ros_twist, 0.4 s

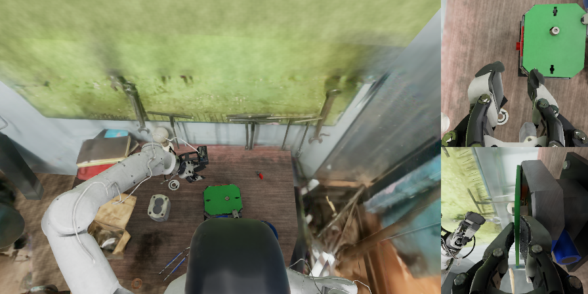R 372 -62 115, 98 18 -8, -8 -1 -100, 6. L 499 80 224, 12 -66 -74, -99 -17 0, 27. Camera 78 20 1211, 49 -1 -87, 1 -100 2

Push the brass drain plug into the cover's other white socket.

right_twist: {linear: {x: 0.001, y: 0.001, z: 0.007}, angular: {x: 0.00, y: 0.00, z: 0.00}}
right_gripper: {position: 0.021}
left_twist: {linear: {x: 0.000, y: 0.000, z: 0.000}, angular: {x: 0.00, y: 0.00, z: 0.00}}
left_gripper: {position: 0.028}
